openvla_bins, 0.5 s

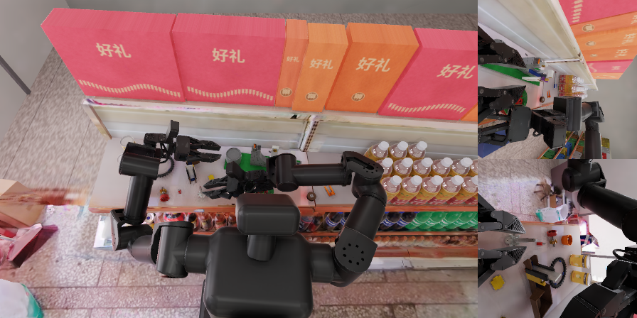R -129 126 1110, -87 20 46, 9 -84 53, 24. L -82 -25 1057, 93 10 35, 10 85 -52, 32. Camera 1088, 1 -53 -85

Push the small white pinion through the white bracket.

122 129 131 128 128 128 60 128 128 128 128 128 128 77
